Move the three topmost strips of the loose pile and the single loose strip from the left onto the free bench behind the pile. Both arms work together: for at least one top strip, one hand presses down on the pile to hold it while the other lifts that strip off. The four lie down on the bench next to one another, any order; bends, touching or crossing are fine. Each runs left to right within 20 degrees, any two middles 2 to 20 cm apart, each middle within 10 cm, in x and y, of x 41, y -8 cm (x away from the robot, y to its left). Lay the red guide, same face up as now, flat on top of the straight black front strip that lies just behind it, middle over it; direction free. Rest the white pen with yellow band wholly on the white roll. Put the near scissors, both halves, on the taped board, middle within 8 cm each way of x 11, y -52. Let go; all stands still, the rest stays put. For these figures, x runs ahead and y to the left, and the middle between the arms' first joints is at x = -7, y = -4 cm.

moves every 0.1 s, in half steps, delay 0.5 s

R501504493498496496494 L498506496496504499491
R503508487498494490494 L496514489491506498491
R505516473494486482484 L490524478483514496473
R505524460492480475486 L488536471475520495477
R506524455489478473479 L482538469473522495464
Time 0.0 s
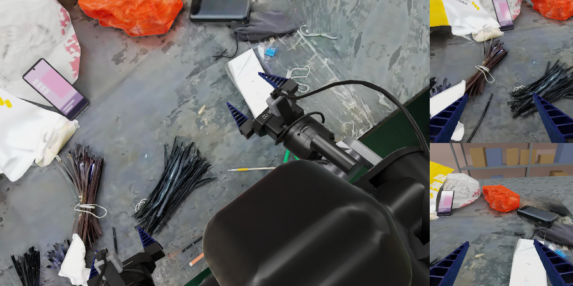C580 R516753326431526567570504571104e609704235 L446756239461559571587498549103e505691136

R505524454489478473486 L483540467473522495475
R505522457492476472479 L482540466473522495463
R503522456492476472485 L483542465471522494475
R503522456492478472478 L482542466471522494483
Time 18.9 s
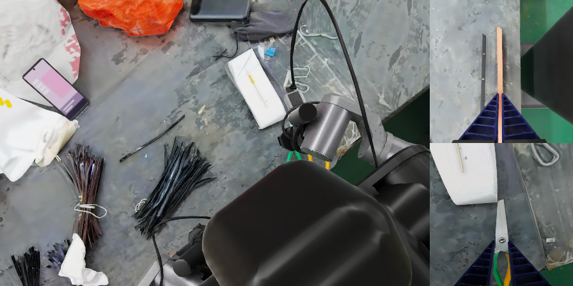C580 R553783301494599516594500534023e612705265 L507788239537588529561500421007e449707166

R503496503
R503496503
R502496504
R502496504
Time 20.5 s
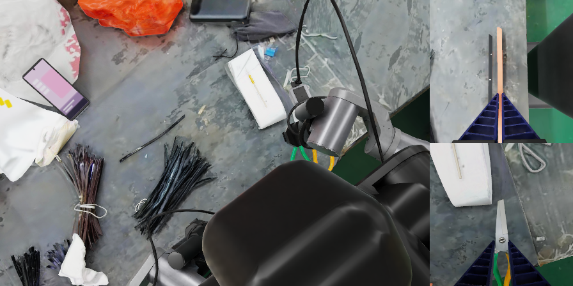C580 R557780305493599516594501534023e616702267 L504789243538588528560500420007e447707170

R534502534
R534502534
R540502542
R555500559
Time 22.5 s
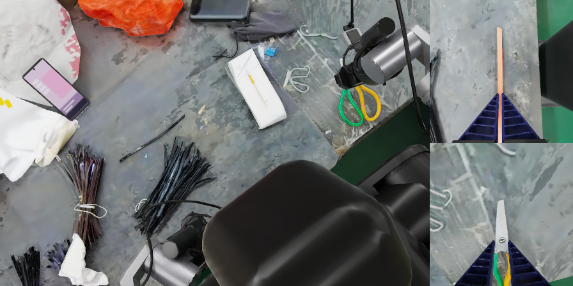C580 R588783339494598516594500534023e622691279 L503791245538589527559500419007e446707173

R498508499
R500504497
R500504497500500500520
R500504497500500500520
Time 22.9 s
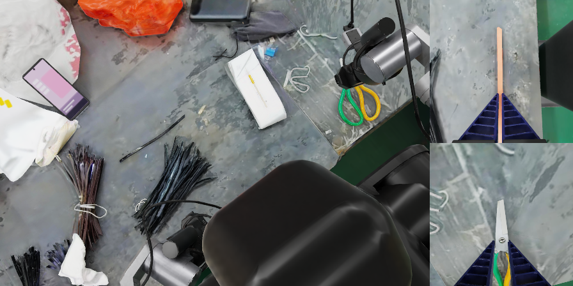C580 R588785340494598516594500534023e621691279 L503791245538589527559500419007e446707173

R500504497500500500517
hold
hold
hold
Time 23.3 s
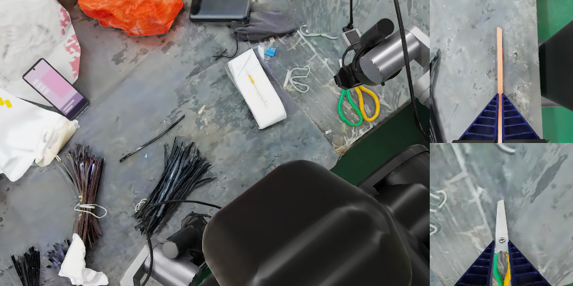C580 R588785340494598517594500534025e621692279 L503791245538589527559500419007e446707173

hold
hold
hold
hold
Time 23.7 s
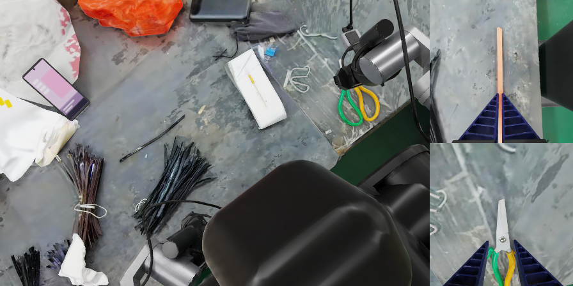C580 R588786339494598517594500534041e621691279 L503791245538589527559500419007e446707173

hold
R498476499 L501502498
R496454499500498500500 L501504498
R478440495502486501500
R463442482502478504500
R469460484502482504500
R463482479502476504492 L501502498501500498510
R448496469500466506492 L501502498501500498510
R461500475500478506495 L500502497500500500507
R460498476502478504494
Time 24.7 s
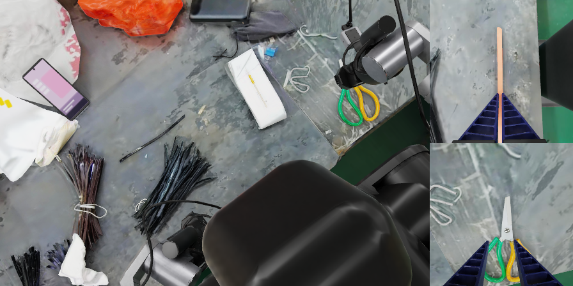C580 R584776337491598516591501541041e624688279 L503791245538589527559500419007e446707173

R448500469502468504495
R457500477500478506500
R458498478500478506495 L500480500
R445500469500468506495 L500460500
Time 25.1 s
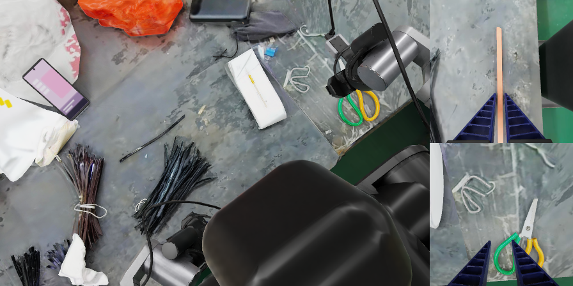C580 R576774332485598514583504556034e625687278 L503791245538588528559500419016e446707173

R457500477500478506500 L499468504
R466498482502482504494 L482462506499496502500
R460500476502476504494 L465448501497492503500
R454500474500474506500 L461440506500492503500
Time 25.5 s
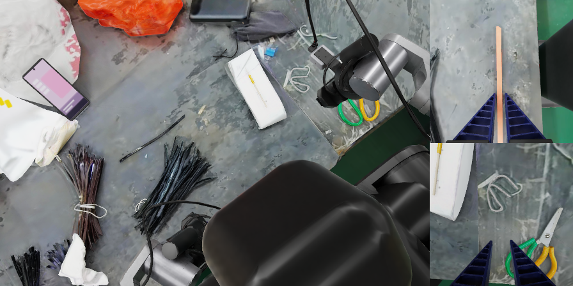C580 R568775327480597512571506570028e624688278 L503790244538588527559500419016e446707172

R457498477500476506495 L449462504500490503507
R457498477502476504495 L431482504499486504507
R455498475502476504500 L423492501496482505500
R469498481500484503500 L449494501497488503500
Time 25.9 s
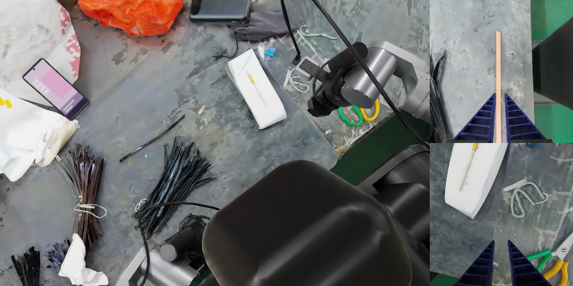C580 R559775321476597509558507581021e623689279 L500781244537589527561499421016e443704171

R470500483500484503495 L449498501497488503505
R464500480500478506495 L435498500496486505505
R457500477500476506500 L419500500496482507500
R470498485502484504500 L446498502499488504500
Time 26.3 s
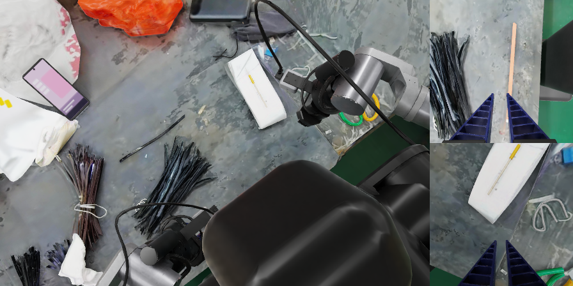C580 R551775316472596505543508590016e621690281 L488776244532590528568498427022e437699169

R470498483502484504500 L448504500497488503500
R463500479502478504500 L435508500496484505500
R454500474500476506500 L420510498495482506500
R470498485500484503500 L448506500497488503500
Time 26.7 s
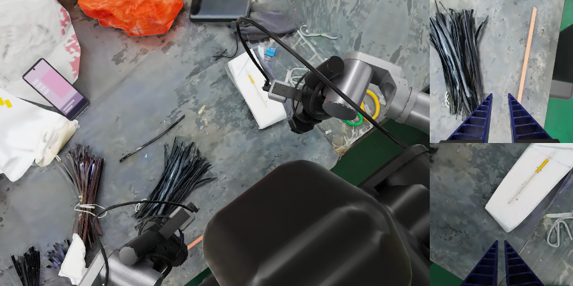C580 R544776312469595501530509595012e619692283 L476776243527592529575499434027e434694166

R464500480500478503494 L455506501497492503500e501496493
R448502469500468506494 L457506501499492502500
R460500474500478506500 L470504501499492502500
R463500476500478503496 L486500501
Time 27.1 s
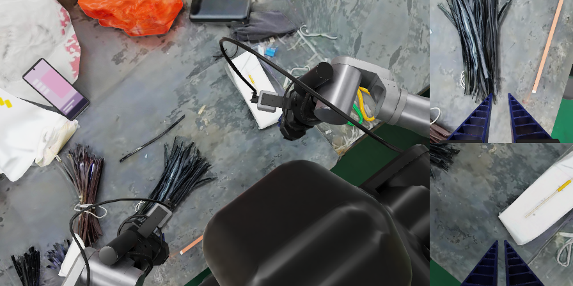C580 R537776308466594497516509598012e616694285 L464777242522593528581498442027e432691165

R448500469502468504500 L496498502
R458500478500478506500 L496498505
R461502478502478504500 L496498505
R449502470502470504500 L496498505
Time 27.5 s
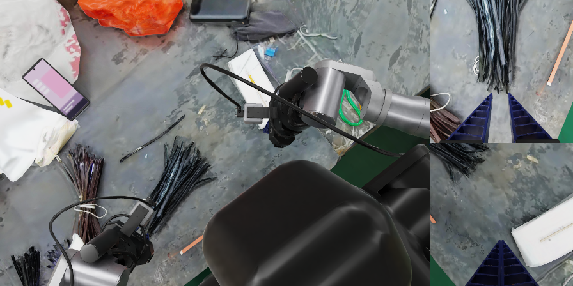C580 R530776303464593491499509600003e611697287 L456779242519594528584499446027e431690164

R457498477499478504500
R463500479500478503500
R451502471502468504500
R460500476500478506500
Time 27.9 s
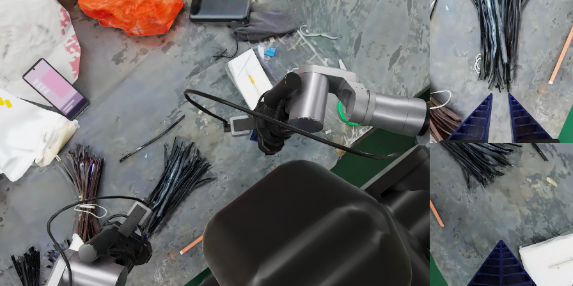C580 R522776298463592486483508598000e606699290 L456779242519594528584499447027e431690164

R463502479502478504500
R449504470502468504500
R457498477500478506500
R462500480502480504500
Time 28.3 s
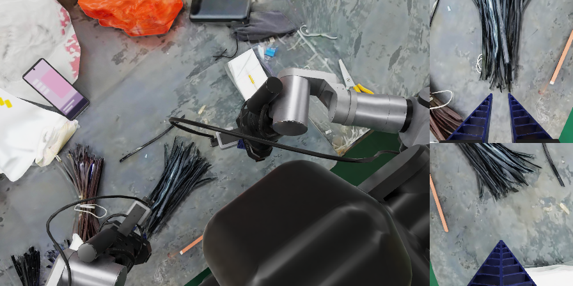C580 R511776291464591478461506592000e598702293 L456779242519594528585499447027e431690164

R451502469502470504500
R460500476499478504500
R464510480500478503500
R455518475502472504500
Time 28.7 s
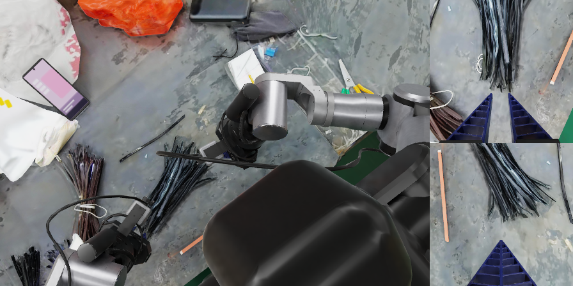C580 R503777286465590473446504584000e588704295 L456779243519594528585499447027e431690164

R463508479500482503500
R487524494500492500500e480492512
R493536496e485492511
R497538500503496500500
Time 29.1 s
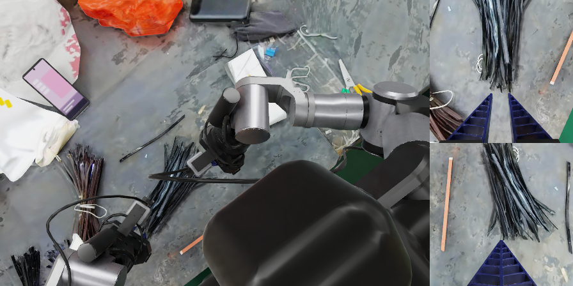C580 R495778281468589467432502573000e580706296 L456779243519594528585499447027e431690164

R497524500
R497520500
R499520502e491490513
R500518500e492486519
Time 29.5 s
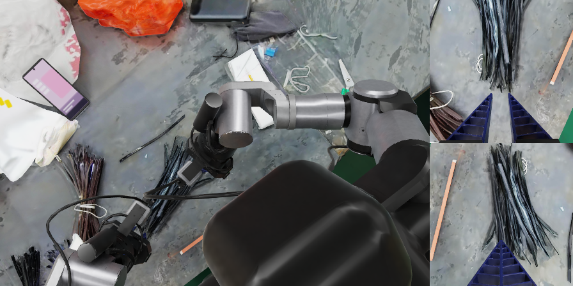C580 R489783278469588464425501566000e574706297 L456779243519594528585499447027e431690164

R503512505
R502510504
R502510504
R500512500
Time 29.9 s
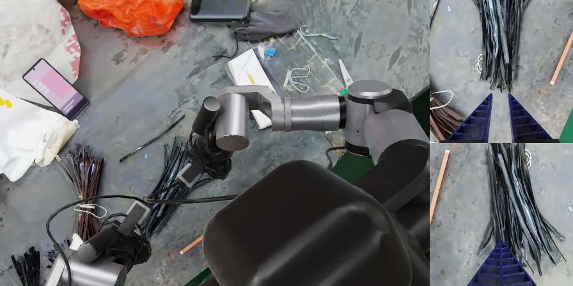C580 R488787277469588464424500565000e572706297 L456779243519594528585499447027e431690164

R500508500e491486516
R500506500e492484519
R502508504
R503506505
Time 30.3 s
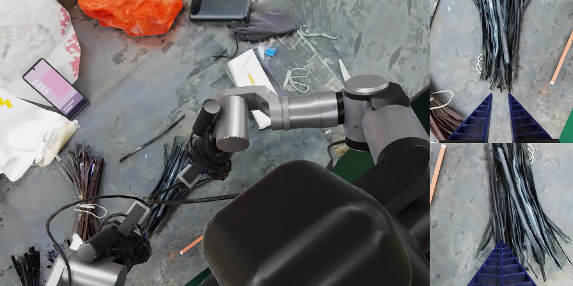C580 R489790278469588465424500565000e571704299 L456779243519594528585499447027e431690164

R503504505
R503504505
R505504504
R505504504
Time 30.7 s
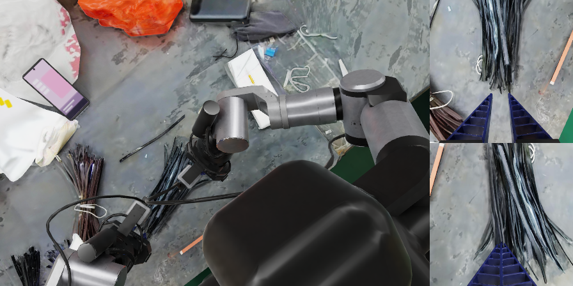C580 R488791277469588464424500565000e570703301 L456779243519594528585499447027e431690164

R503504505
R503504505
R505504504
R505504504
R503504505
R503504505
R505504504
R505504504
R505504504 L500514500
R505504504 L500530500
R505504504 L501548496
R505504504 L502558494
R505504504 L504550493
R505504504 L502536494
R505504504 L501518496500500500473
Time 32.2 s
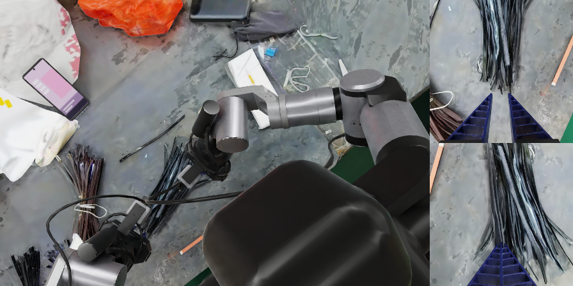C580 R488791277469588464424500565000e570703301 L455781243519594528585499447027e432691165

R505504504 L501506496500500500473
R505504504 L505502494500502500486
R505504504 L504502493
R505504504 L502502494
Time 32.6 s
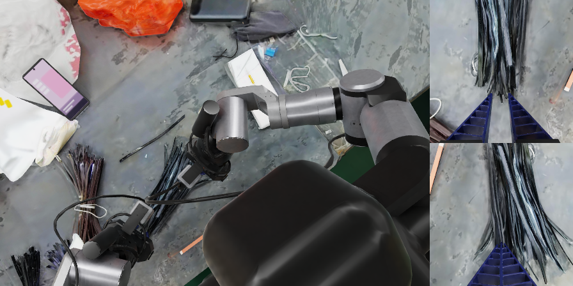C580 R488791277469588464424500565000e570703301 L456790243519594528585499447027e435695166

R505504504 L501502496
R505504504 L501502496
R505504504
R505504504 L500490497
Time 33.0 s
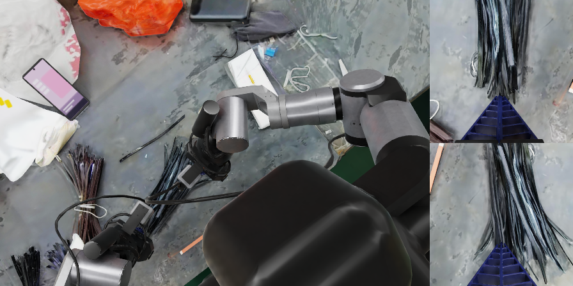C580 R488791277469588464424500565000e570703301 L456791243518594529585500447003e435695166

R505504504 L498478499
R505504504 L499454504
R505504504 L498436506
R505504504 L498446509
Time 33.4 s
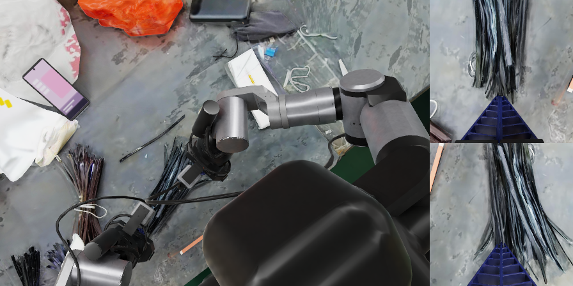C580 R488791277469588464424500565000e570703301 L456791243519594529584500446003e435695165

R505504504 L498462509
R505504504 L498480506
R505504504 L496490507
R505504504 L498496506
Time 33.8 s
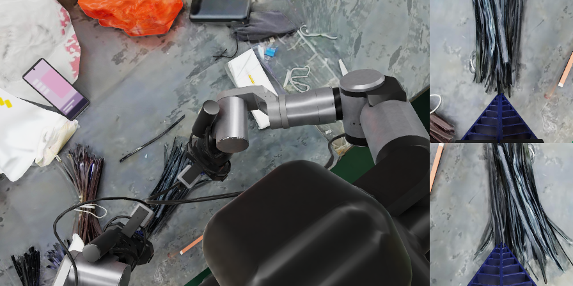C580 R488791277469588464424500565000e570703301 L456783241519594527584499446003e433692164

R505504504 L498496506
R505504504 L498496506
R505504504 L498496506
R505504504 L498498506
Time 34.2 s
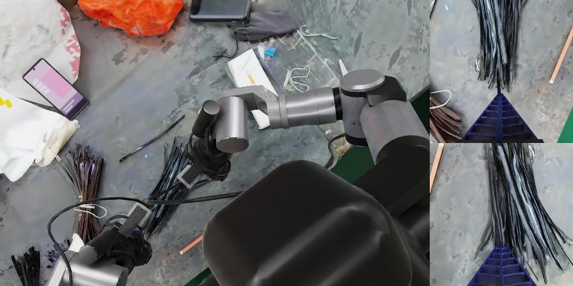C580 R488791277469588464424500565000e570703301 L456779242519594528584499446003e431690164

R505504504
R505504504
R505504504
R505504504
R505504504
R505504504
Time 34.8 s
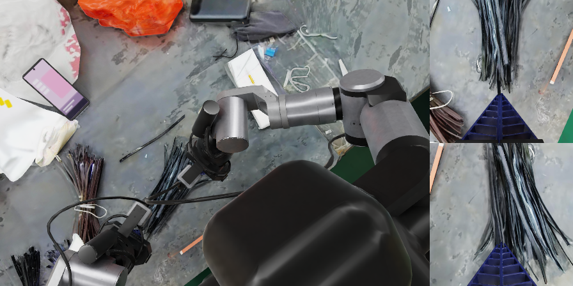C580 R488791277469588464424500565000e570703301 L456779242518594528584500446003e431690164

R505504504 L496502517502504501498
R505504504 L492504538503510505498
R505504504 L489506556505514507498
R505504504e494488513 L487508565506518508498
R505504504e494486516 L484510568505518510498
R505504504 L491508542503512505498
R505504504 L489506543505512507498
R505504504 L486510556506516508498
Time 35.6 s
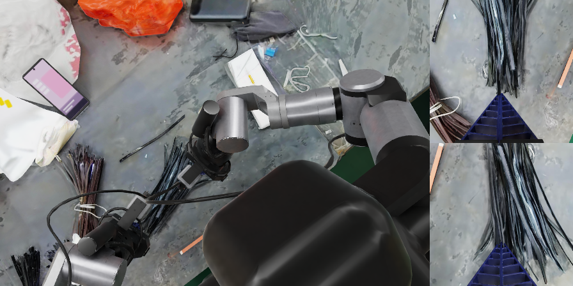C580 R488791277469588464424500565000e570703301 L454779250517594530581504441003e431692169

R505504504 L486508572506518508498
R505504504e494488513 L490506546503512505498
R505504504e493486515 L490506546505514507498
R505504504 L488510558505518510498
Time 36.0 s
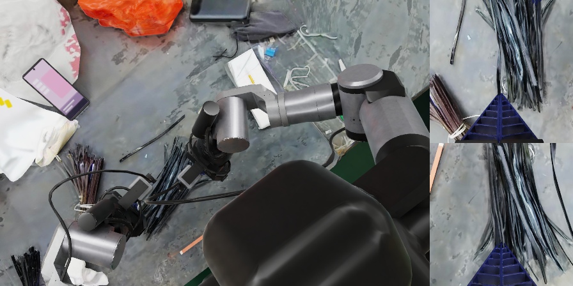C580 R488791277469588464424500565000e569701303 L451781261515594531574510433003e431695179

R505504504 L485508571506518508498
R505504504 L490506546503512505498
R503488503501498498514 L487508544504510508498
R502470501501498498506 L488512558506516508498
